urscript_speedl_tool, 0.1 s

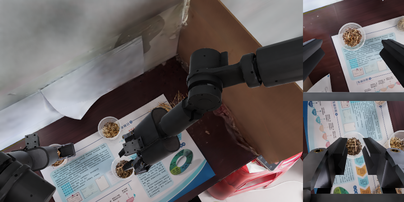R -61 834 148, -45 88 -15, -33 -1 94, 22. L -259 830 157, -7 97 25, 97 0 25, 76. Camera 972, 0 94 34, 100 0 0

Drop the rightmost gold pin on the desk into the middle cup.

speedl(in_tool([0.012, 0.012, -0.018, 0.00, 0.00, 0.00]), a=5) # right
rq_move(174) # right
speedl(in_tool([0.000, 0.000, 0.000, 0.00, 0.00, 0.00]), a=5) # left
rq_move(0) # left
